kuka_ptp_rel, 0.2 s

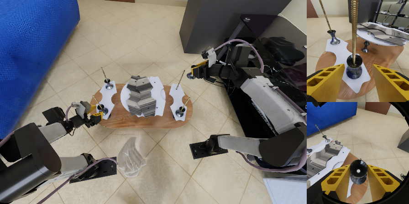R joints -4 73 64 -28 -30 -21, 373 -252 427, 73 46 -51, 54 -84 0, 35. L joints 28 85 24 2 68 51, 284 290 241, 61 -72 -33, -74 -67 8, 58. Camera -31 75 835, 48 -15 -86, -17 -98 8

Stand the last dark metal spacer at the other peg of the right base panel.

R: PTP_REL {A1 -2.47, A2 4.15, A3 2.75, A4 0.58, A5 -4.49, A6 -2.58}
R: GRIP(0.0)
L: PTP_REL {A1 0.63, A2 -0.62, A3 0.02, A4 -1.25, A5 0.41, A6 0.78}
L: GRIP(58.5)
